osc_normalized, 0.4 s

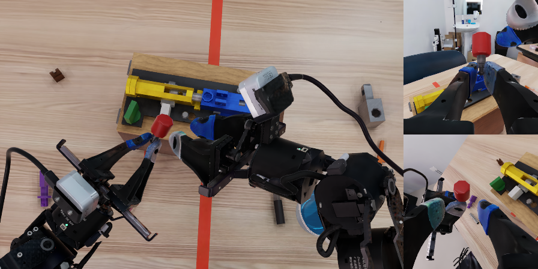R 262 29 282, 35 85 -39, 58 -52 -63, 36. L 258 69 249, 74 -65 18, -66 -75 1, 8. Camera 128 1 819, 24 1 -97, 6 -100 0

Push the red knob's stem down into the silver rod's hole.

[0.036, 0.069, -0.023, 0.004, 0.001, 0.002, 0.22, 0.000, 0.000, 0.000, 0.000, 0.000, 0.000, 1.00]
